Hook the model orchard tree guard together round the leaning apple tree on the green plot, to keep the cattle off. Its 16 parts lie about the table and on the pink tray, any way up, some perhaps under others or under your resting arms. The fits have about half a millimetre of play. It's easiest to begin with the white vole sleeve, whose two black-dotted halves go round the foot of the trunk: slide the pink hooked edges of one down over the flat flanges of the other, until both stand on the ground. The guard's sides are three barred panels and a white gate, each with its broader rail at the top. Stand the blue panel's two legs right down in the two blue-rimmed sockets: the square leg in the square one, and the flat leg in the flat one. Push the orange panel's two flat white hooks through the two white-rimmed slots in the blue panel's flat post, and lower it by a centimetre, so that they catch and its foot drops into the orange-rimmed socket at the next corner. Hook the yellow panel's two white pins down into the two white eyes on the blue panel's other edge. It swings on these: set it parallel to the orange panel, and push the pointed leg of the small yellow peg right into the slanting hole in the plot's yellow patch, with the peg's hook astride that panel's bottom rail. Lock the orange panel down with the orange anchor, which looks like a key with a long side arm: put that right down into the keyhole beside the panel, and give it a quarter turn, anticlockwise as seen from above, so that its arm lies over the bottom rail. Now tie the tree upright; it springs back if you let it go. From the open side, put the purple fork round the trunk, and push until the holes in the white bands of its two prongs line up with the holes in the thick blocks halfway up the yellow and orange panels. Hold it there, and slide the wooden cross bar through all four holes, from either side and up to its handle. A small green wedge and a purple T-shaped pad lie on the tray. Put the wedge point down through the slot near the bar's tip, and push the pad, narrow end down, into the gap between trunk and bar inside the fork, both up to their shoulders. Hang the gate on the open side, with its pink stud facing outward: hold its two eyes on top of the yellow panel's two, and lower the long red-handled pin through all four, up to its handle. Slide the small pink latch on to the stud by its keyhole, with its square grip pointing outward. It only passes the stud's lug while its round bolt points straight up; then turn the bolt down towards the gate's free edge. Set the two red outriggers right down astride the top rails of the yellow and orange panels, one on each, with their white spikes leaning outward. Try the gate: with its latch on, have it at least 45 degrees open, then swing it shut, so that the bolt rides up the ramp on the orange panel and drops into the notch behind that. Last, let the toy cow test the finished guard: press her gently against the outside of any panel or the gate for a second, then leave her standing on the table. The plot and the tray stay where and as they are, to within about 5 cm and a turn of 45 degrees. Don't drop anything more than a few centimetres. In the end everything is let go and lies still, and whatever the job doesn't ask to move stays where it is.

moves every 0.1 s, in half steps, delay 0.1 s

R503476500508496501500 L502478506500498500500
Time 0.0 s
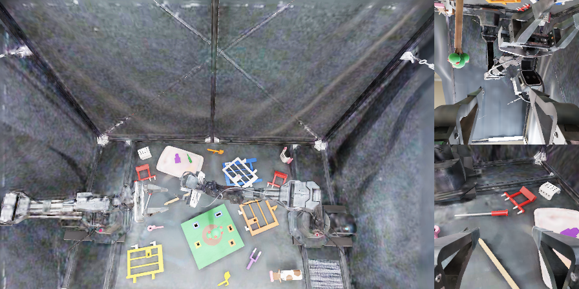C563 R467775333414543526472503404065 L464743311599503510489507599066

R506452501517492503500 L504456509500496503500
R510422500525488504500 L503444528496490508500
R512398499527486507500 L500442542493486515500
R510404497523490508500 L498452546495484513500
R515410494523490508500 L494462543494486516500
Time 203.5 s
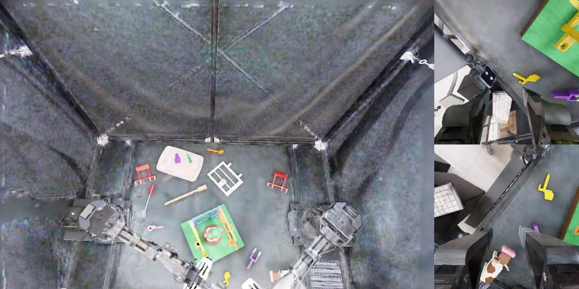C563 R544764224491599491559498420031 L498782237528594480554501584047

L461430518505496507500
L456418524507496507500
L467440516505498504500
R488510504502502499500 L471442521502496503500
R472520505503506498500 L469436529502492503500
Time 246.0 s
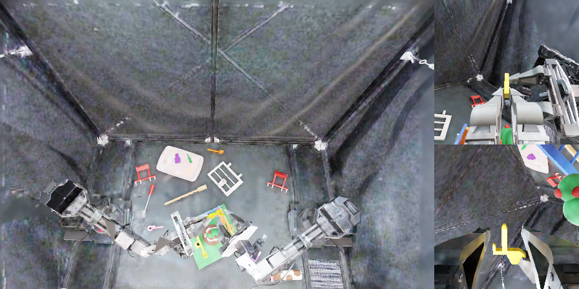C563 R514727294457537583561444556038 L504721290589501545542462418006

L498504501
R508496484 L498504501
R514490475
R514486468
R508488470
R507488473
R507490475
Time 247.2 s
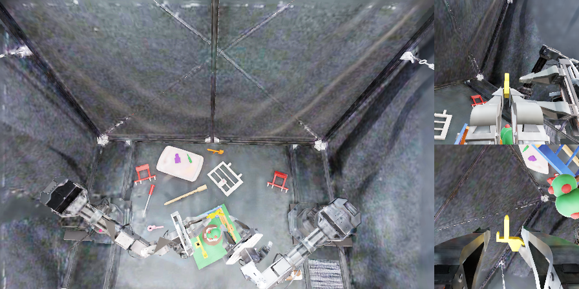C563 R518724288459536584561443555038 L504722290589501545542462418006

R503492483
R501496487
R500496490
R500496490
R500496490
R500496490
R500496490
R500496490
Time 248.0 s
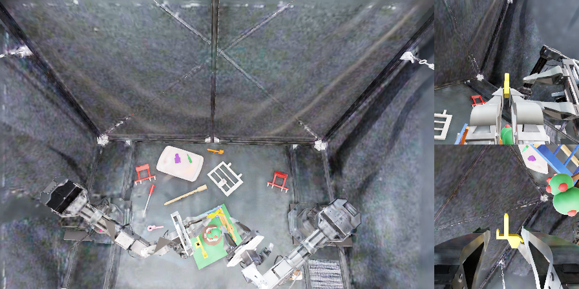C563 R518724286459536583561443555038 L504722290589501546543462418006

R501496492
R501498494
hold
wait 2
R506486484498500501500 L487492485497504500495
R513472466 L473486465493510500495
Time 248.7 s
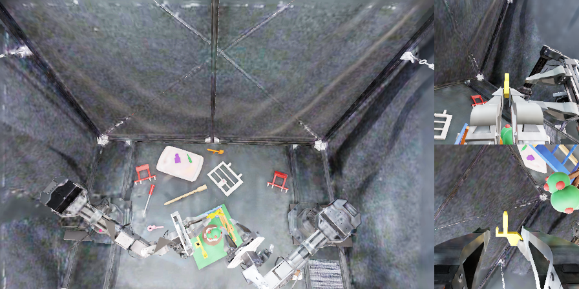C563 R518723285458537583561444556038 L504721290589501546543462418006

R500488448489504508500 L459494443486518505495
R484512443478510514500 L453508428481524508495
R481520457479510512500 L463514438486522508495
R477534465478510514500 L465528444488524511495
R470546462474512516500 L463542445488526514495
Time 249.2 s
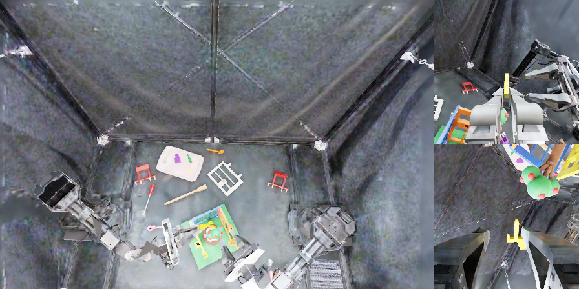C563 R516723275459543581567454558038 L496721280594508534534456417006

R475540469478510514500 L469540451489524513495
R473544473478512514500 L471546452489524513495
R471550474475514513500 L466556453489526515495
R472546478477514512500 L469556456489522515495
R473546483479514512500 L469562461490520517495
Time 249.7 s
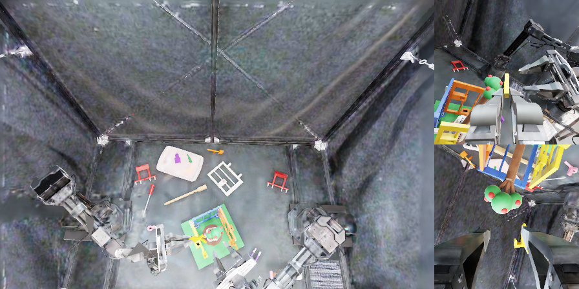C563 R511734267461552576576471559038 L488730272597519516524453415006

R471550487478516514500 L468572466490518520495
R471552487478516514500 L468578469490516520495
R471554491477518512500 L471584477492512520495
R470558492477518512500 L474588484496506522495
R469558495477518512500 L475588489496504522495
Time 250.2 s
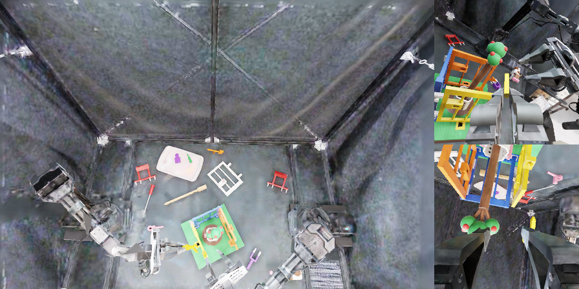C563 R505747262464560571584487553038 L482745267594532505521451415006

R467562509481516511493 L476590497499500523495
R467564523483516510493 L479594505503498525495
R469566532484514509500 L481594511505496524495
R481544528491510504500 L483594517505492524495
R492520520496506501500 L486590525506490523495
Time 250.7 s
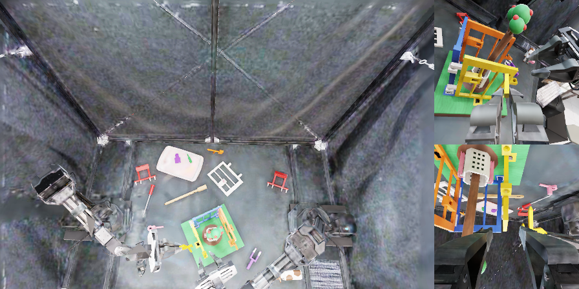C563 R498762263466567566589500545032 L477764269588547507530457415006

R499504513 L490584527505490521495
R501502509 L494562522503492515495
R503500508 L501554519503494510495
R501500509 L508548514501496509495
R500498510 L510546515501496509495
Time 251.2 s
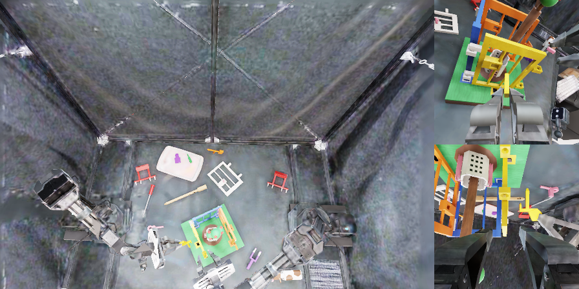C563 R498762264467568566589500545032 L476775274583555513538462415006

R501498509 L508542514501496509495
R501498509 L505536511502498506495
R501498509 L504534509502498506495
R501498509 L503530508502498506495
R501498509 L503530508500496507495
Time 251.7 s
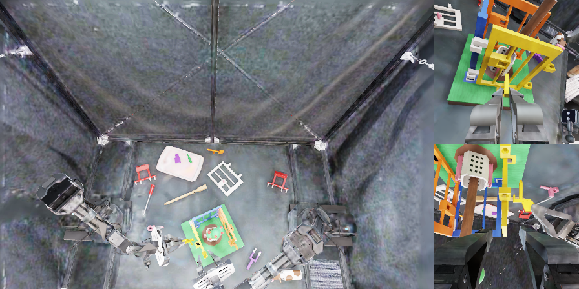C563 R498762264467568566589500545032 L478780276581556514539464415006

R501498509 L503528508499496506495
R500498510 L505524507
R501498509 L501520504
R502498506 L500516503
R502498506 L497514502
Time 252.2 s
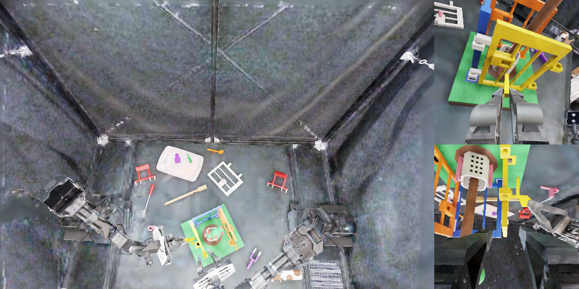C563 R498763264467568566590500544032 L479782277581557515541465416006

R500496507 L497514502
R502496506 L497514502
R500496507 L497514502
R502496506 L497514502
R500496507 L500512503
R500496507 L500508503
R500496507 L498504501
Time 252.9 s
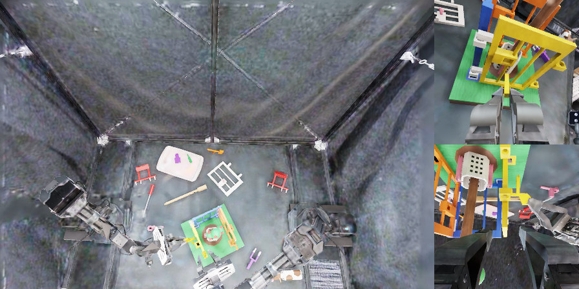C563 R498763264467568566590500544032 L479784277580558515542465416006

R500496507
R500496507
R502498506
R501496504
R501494502
R501494502
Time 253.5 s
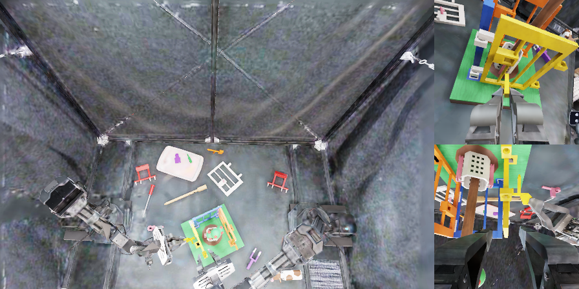C563 R498763264468568566590500544032 L479784277580559515542465416006

R501494502
R500494500
R500494500
R500494500
R500494500
R500494500
R500494500
R500494500
R500494500
R500494500
R500494500
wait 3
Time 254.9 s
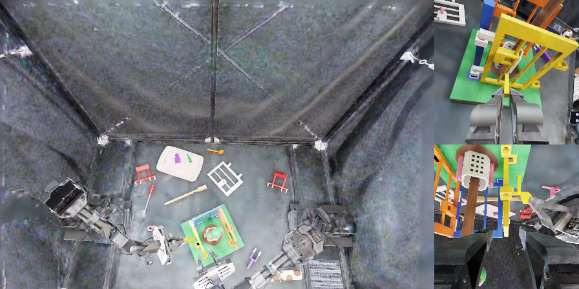C563 R498763264468568566590500544032 L479784277580559515542465416006

hold
hold
hold
hold
hold
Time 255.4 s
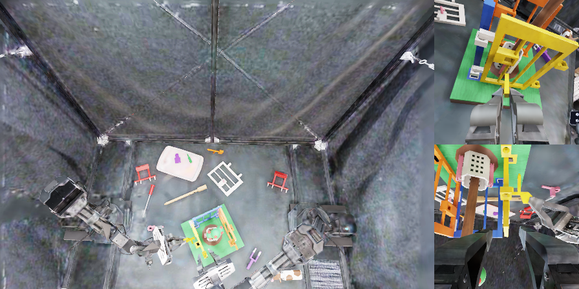C563 R498763264468568566590500544032 L479784277580559515542465416006

R495506511
R491514519
R492514520
R496518518
R496518515
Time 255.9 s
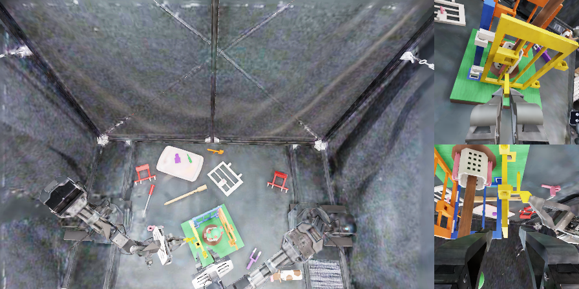C563 R496764267467568566590501544032 L479784277580559515542465416006

R497518512
R497516512
R498516514
R498514511
R500512510
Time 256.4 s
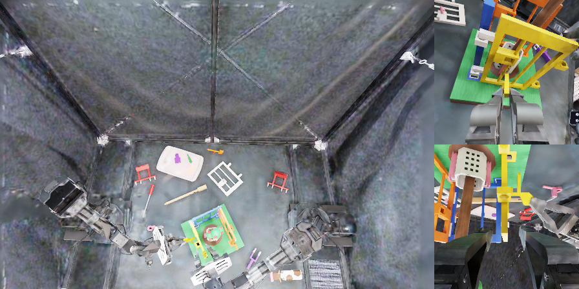C563 R495766269467568565590501544032 L479784277580559515542465416006

R500512510
R500512507
R501508504
R502508503
R502506503
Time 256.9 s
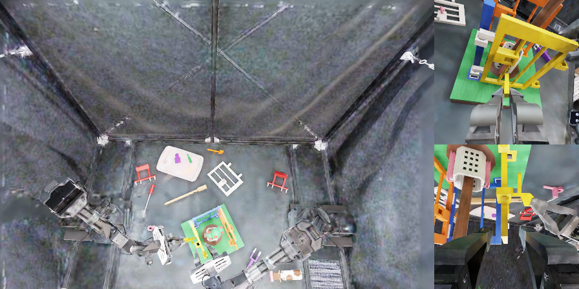C563 R495767270467568565590501544032 L479784277580559515542465416006

R502506503
R502506503
R502506503
R502506503
R501506502
R501504502
R501504502
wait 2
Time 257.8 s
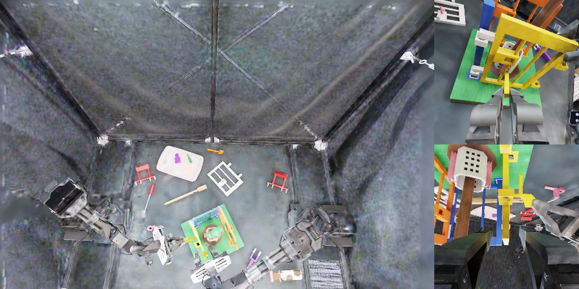C563 R495767270468568566590501544032 L479784277580559515542465416006

R500502500500502500478
R500502500500502500478
R500502500500500500488
hold
hold
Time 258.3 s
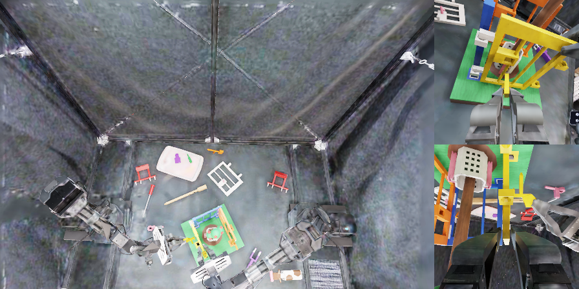C563 R495767271468568566590501543010 L479784277580559515542465416006

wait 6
L506502501
L510506503
L512504503
L517502503
L518500502500502500495
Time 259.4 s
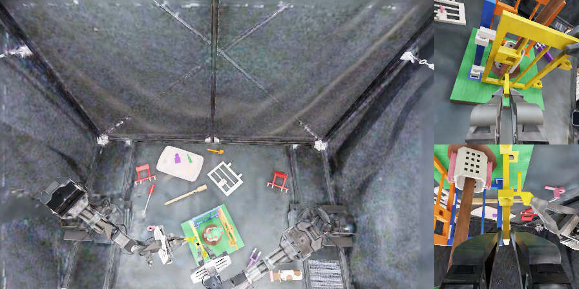C563 R495768270468568566590501543009 L479786278579559516542466416006

L520496500
L519498496
L518500494
L515498497
L515498497
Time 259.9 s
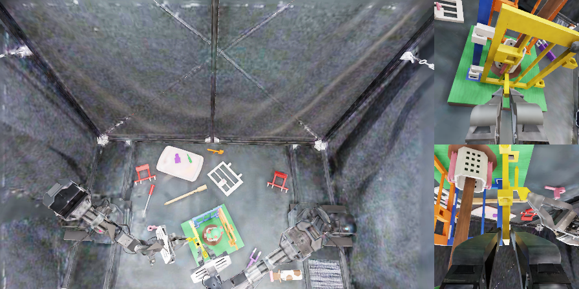C563 R495768271468568566590501543009 L481788278578560515541467415006

L516502498
L515498497
L513500498
L513500498
L513500498
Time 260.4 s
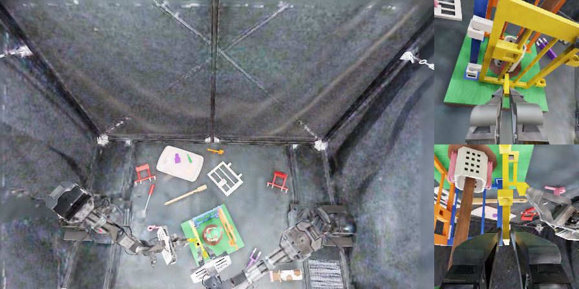C563 R495768271468568566590501543009 L482791277578560515541467415006

L512500496
L512498496
L510498497
L509496496
L508496497
